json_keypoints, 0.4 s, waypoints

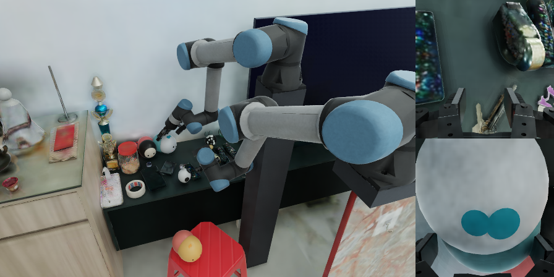R 431 -766 229, 51 -25 -83, 63 76 16, 85. L 237 -434 218, -22 -58 -79, -95 -4 30, 38. Camera 562 623 1212, -24 -77 -59, -96 29 0
{"right": {"points": [369.7, -736.5, 328.0, 397.5, -805.7, 220.4, 463.6, -726.4, 237.3]}, "left": {"points": [264.0, -365.2, 312.4, 209.9, -435.6, 226.7, 265.0, -433.3, 209.5]}}

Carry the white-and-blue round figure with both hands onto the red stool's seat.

{"right": {"points": [368.6, -735.2, 324.3, 396.3, -804.1, 216.5, 462.5, -724.8, 233.7]}, "left": {"points": [262.7, -363.1, 304.7, 208.7, -433.5, 219.0, 263.7, -431.0, 201.7]}}
